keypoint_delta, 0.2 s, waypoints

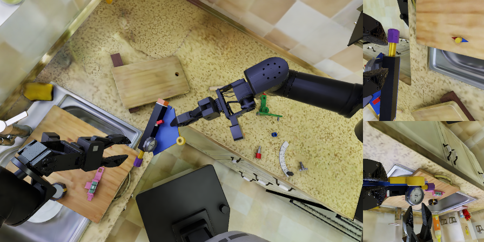R 64 641 114, -79 53 -30, -55 -84 -4, 7. L -93 649 27, 61 78 12, 21 -31 93, 42. Camera 799, 14 97 19, 99 -14 0

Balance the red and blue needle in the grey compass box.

R496494505504501494509513498 L492504504489510498494503505
